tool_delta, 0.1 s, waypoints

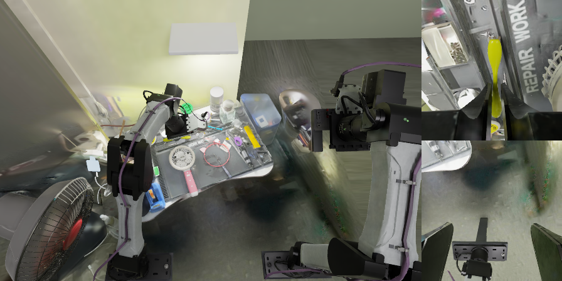R 306 555 289, -2 88 47, 100 1 2, 87. L -142 826 467, 25 96 9, 12 6 -99, 10. Camera 860, -1 88 48, 100 1 0

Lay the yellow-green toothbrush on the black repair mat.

R499500500500501500499 L501505493498499500520
